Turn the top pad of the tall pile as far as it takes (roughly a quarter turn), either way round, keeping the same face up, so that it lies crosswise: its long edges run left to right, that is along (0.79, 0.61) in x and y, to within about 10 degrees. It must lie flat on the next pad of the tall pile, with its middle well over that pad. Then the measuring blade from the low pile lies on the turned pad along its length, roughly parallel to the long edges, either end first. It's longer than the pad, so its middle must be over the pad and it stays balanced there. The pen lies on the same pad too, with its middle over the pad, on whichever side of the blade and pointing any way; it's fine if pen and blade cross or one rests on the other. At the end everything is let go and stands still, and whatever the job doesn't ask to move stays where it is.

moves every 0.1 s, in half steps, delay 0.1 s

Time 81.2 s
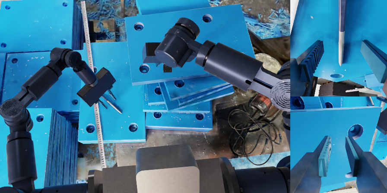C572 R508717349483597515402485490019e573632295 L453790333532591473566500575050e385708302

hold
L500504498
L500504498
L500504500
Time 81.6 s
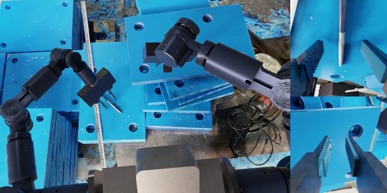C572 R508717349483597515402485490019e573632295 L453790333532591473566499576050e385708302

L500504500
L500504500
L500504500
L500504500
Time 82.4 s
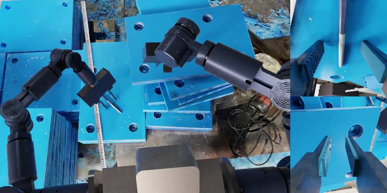C572 R508717349483597515402485490019e573632295 L453791333533591473565499576049e385709302

L500498500
hold
L500498500
hold
L498500500500500500460
L500500500500500500460
L500500500500500500473
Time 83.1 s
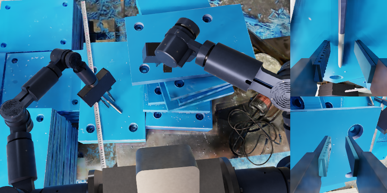C572 R508717349483597515402485490019e573632295 L453791333533591473565499576011e385709302

L500500498500500500492
hold
hold
hold
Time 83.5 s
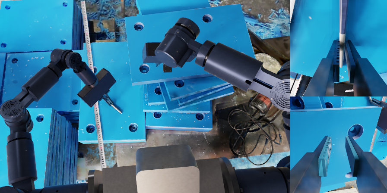C572 R508717349483597515402485490019e575630294 L453791333533591473565499576008e385707302

R543474494500500500512 L500452500
R583450490500500500512 L500404500
R595440489500500500515 L500388504
R597436489500500500512 L500386502
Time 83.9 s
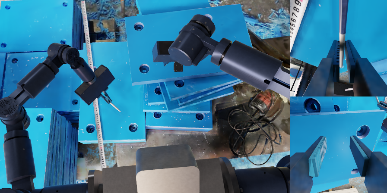C572 R524707347484598515402485490042e588624290 L453772333532591473565500576008e383699302

R598438487500502500515 L500388500
R598438487500502500512 L500388502
R597438489500500502515 L510388503502498500500
R597438489500500502512 L518388504502494500500
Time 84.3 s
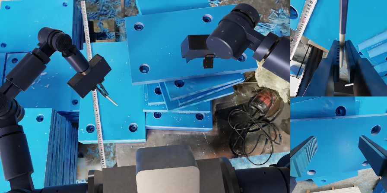C572 R545694344484598514402485490066e605617284 L453749334532591474564500577008e383687303

R598438487500502500515 L543400508506486499500
R598438487502502500512 L565412512510476497500
R598438487 L583426516510470497500
R598438487 L591436518512468497500
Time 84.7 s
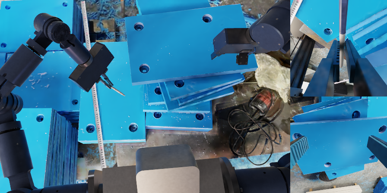C572 R566682341484598515402485490079e618615277 L467731337538592486547494588008e388676303

R575440489 L593440517512468499500
R553440493 L593438517512468499500
R524466496 L553464509508484499500
R506492501 L514490501
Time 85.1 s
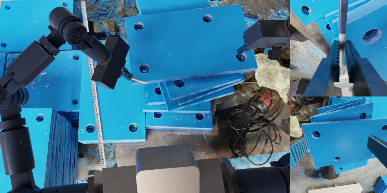C572 R575672340483597515402485490079e624614274 L483721338540592498532488594008e395669303

hold
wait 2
L507504513502494500500e508500501
L525512551506478503500e532502505
L544520592510458503500e564506508
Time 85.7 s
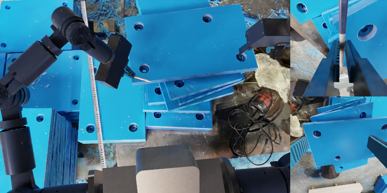C572 R575672340483597515402485490079e624614273 L484722344539592504524486596008e400669304

L557524620514448501500e584512508
L558520630520442500500e596516503
L555516624522442498500e597516497
L546508607522450496500e591516490
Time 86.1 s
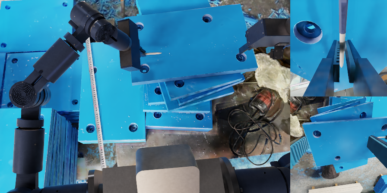C572 R575672340483597515402485490079e624614273 L495726371532589531481474595008e416671304

L533500577518464496500e569514490
L522498546512478497500e545510492
L509500515504492498500e516504497
hold
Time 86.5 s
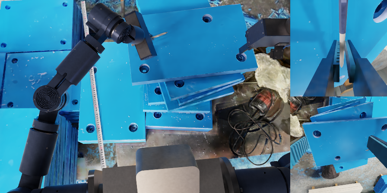C572 R575672340483597515402485490079e624614273 L500726382527585545464466587008e428673303

hold
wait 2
L502510500
L502520502
L500522502
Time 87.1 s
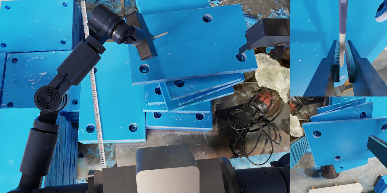C572 R575672340483597515402485490079e624614273 L501729382527585545464466587008e428674303

L500522500
L500514500
L498508500
L498504500500500500508
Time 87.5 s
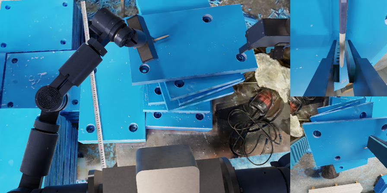C572 R575672340483597515402485490079e624614273 L501732382527585545464466587008e428676303

L500502500500500500508
hold
hold
hold
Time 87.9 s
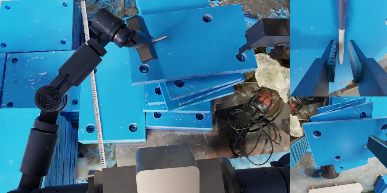C572 R575672340483597515402485490079e624614273 L501732382527585545464466587015e427676303

hold
L500484500500500500506
L500468500500500500506
L477450486
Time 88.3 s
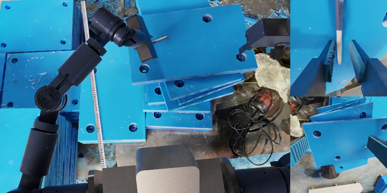C572 R575672340483597515402485490079e624614273 L500728381527585544464466587021e424672303

L457438470
L461424468500494498505
L477416468500490496505
L479426448501480494512
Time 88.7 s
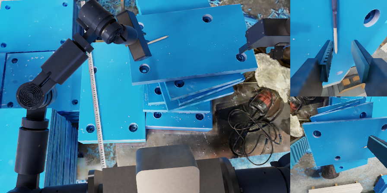C572 R575672340483597515402485490079e624614273 L494713373526585546458468585030e416663302

L477440428499472492511
L473444425499472494514
L473444425499470492512
L475444423499470492514
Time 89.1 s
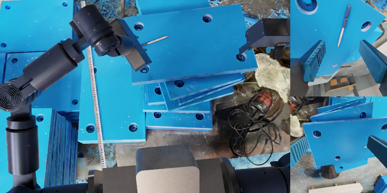C572 R575672340483597515402485490079e624614273 L488701357520584550437473573052e410652297

L475444423499470494511
L486468457500484496500
L497490490
hold
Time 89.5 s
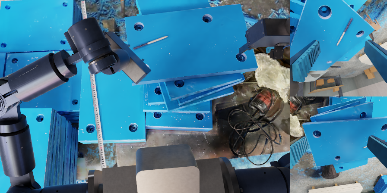C572 R575672340483597515402485490079e624614273 L486695349518584551430474566059e407646294

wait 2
L494508501498498500500e498504504
L481528508496492500500e491516511
L463556515496486502500e482534520
L446584519494478501500e473552530
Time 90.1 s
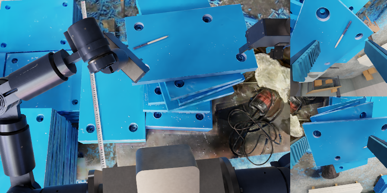C572 R575672340483597515402485490079e624614273 L480704352513585551424476561059e404652297

L432608520492472501500e467568533
L424626517492468501500e461582535
L419638509494466499500e455596532
L416646498494464497500e451608526
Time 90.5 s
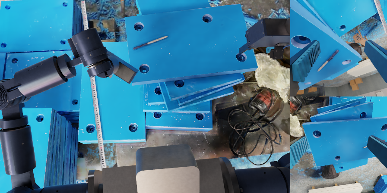C572 R575672340483597515402485490079e624614273 L464730354501588548411479541059e396670303

L417650490496464496500e450616516
L422648479499464494500e451622506
L429642465501464492500e454622494
L438632456503464490500e457618484
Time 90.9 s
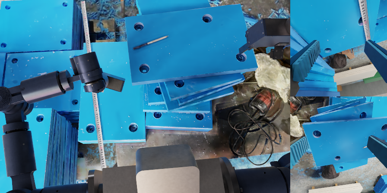C572 R575672340483597515402485490079e624614273 L450757350494588547403484518059e387691304

L446616451503466488500e460608474
L453604445503470488500e461600466
L463588446503472486500e465588463
L471570449503476486500e471574463
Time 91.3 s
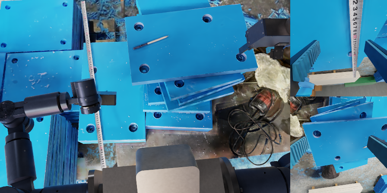C572 R575672340483597515402485490079e624614273 L439781338491587548401495491059e379713298

L476554454503480488500e477560466
L485538466503486492500e486542475
L492522481502492496500e493524485
L497508492e499508494
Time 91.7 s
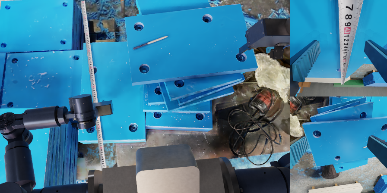C572 R575672340483597515402485490079e624614273 L437787333491587549402500482059e376721293

hold
hold
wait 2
L498502500
hold
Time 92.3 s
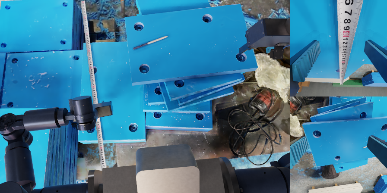C572 R575672340483597515402485490079e624614273 L436788332491587549402500482059e375722293

L498504500
L498504500
L496504500498498500500
L496504500
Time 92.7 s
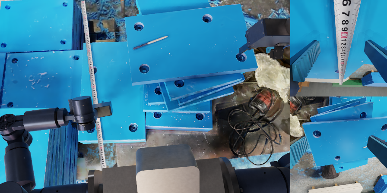C572 R575672340483597515402485490079e624614273 L436789332491587549402500481059e375722292

L498504498
L498504498
L496504500
L496504500498498500500
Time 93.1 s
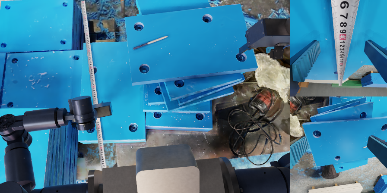C572 R575672340483597515402485490079e624614273 L435789332491587548402500481059e375722292

L498504500
L500504500
L500504500
L502504500
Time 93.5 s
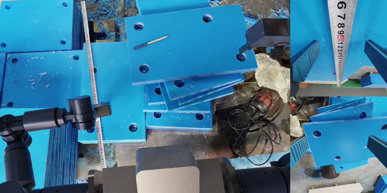C572 R575672340483597515402485490079e624614273 L435790332490587548402500480059e375723292

L500504500
L500504500
L500504500
L500504500
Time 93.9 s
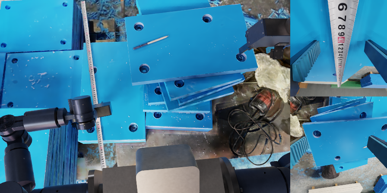C572 R575672340483597515402485490079e624614273 L435791332490587548402500480059e375723292

L500504500
L500500500
hold
hold
L500498498
L498496498
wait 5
L500500500500500500460
L500500500500500500460
L500500500500500500470
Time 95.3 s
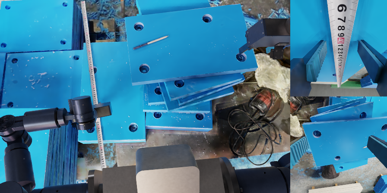C572 R575672340483597515402485490079e624614273 L435791332490587548402500480022e375723292

L500500498500500500488
L500500500500500500491
L500500500500500500491
L500500500500500500491
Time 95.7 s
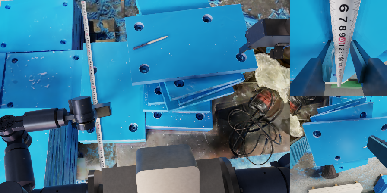C572 R575672340483597515402485490079e624614273 L435790332490587548402500480021e375721293

L500452500
L500404500
L502386504
L502388504
L506396519
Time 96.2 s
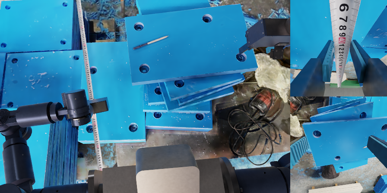C572 R575672340483597515402485490079e624614273 L434769332489588547402500479021e376712297

L511398537
L518412562
L523426578
L526432587
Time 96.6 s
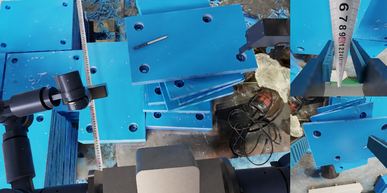C572 R575672340483597515402485490079e624614273 L437751344489588547402499479021e380700302

L526436589
L528438591
L528438589
L528438589
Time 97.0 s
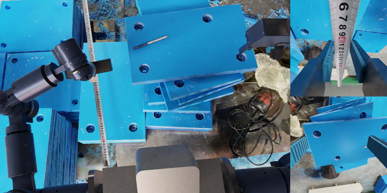C572 R575672340483597515402485490079e624614273 L442737364489588547402499479021e390689305

L528438589
L528438589
L528438589
L519454560500514500490
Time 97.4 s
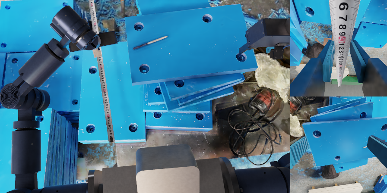C572 R575672340483597515402485490079e624614273 L448723384491588548402499482021e402679306

L517466532500528500490
L507478515500534498490
L504482504500536498490
L500486502500536498490
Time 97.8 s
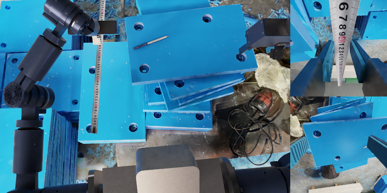C572 R575672340483597515402485490079e624614273 L450719387502588548400499505021e403676306

L502488500500536500490
L500488500500536500490
L502488500500538498490
L500494500500520498490
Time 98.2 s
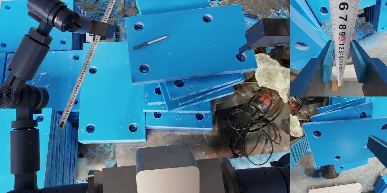C572 R575672340483597515402485490079e624614273 L451716387516587546406499534021e398678306

hold
hold
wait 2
L506502499500504500490e504500500
L525504494500512502490e510500501
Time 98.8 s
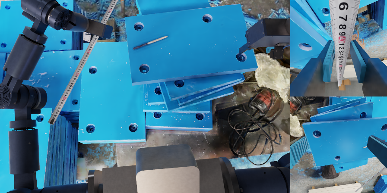C572 R575672340483597515402485490079e624614273 L452716387517587545407500537021e398678306

L547510486500524504490e520498502
L568514478499536506490e528500503
L585516472499546506490e536500503
L598516465500550504490e542500502
